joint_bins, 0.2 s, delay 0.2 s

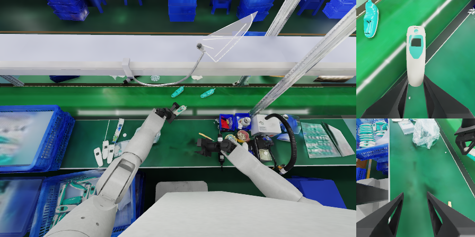R joints 6 -35 35 92 6 -10 42, 367 -78 114, 15 69 -70, 98 -19 3, 52. L joints 18 12 -29 -56 -8 27 31, 623 70 67, 38 -42 -83, -75 -66 -1, 31. Torso joints -65. Base. Camera 159 59 963, 44 -2 -90, -2 -100 2

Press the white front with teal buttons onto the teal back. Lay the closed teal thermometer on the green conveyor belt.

128 128 128 128 128 128 128 152 136 118 134 148 130 127 113 60 128 128 128 128
